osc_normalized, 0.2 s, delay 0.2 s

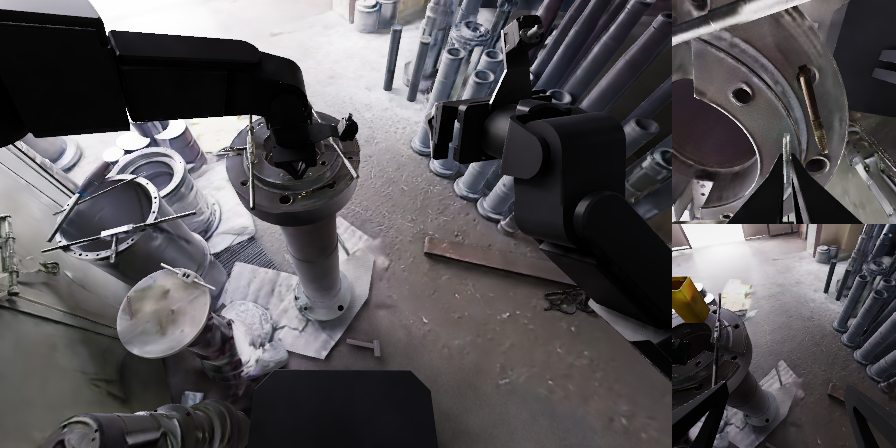R 553 -148 503, 85 17 -50, 20 -98 0, 89. L 574 96 356, -1 0 -100, -98 -18 1, 5. Base. Camera 217 23 784, 50 0 -86, 1 -100 0

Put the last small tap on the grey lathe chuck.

[0.000, 0.000, 0.000, 0.000, 0.000, 0.000, -0.79, 0.008, 0.006, 0.007, 0.003, -0.004, -0.001, 1.00, 0.000, 0.000, 0.000]
